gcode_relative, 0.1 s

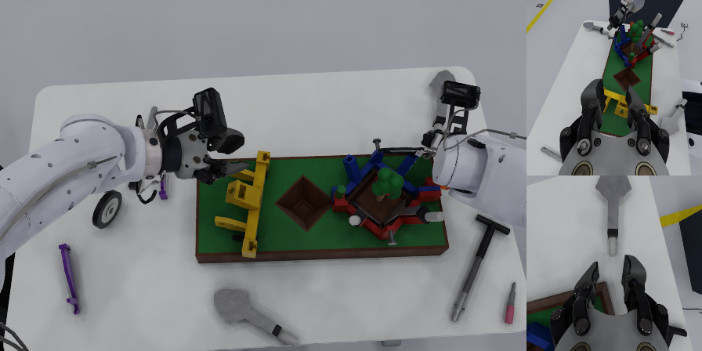R 611 -324 60, 62 -19 -76, -30 -96 0, 37. L 516 87 231, 15 -89 -44, -99 -17 0, 34. Camera 139 72 1019, 39 -2 -92, -6 -100 0

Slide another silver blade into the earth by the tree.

T1 G91 G1 X1.1 Y-0.7 Z-2.2 A0.0 B0.0 C0.0 S37.4
T2 G91 G1 X0.0 Y0.0 Z0.0 A0.0 B0.0 C0.0 S34.9
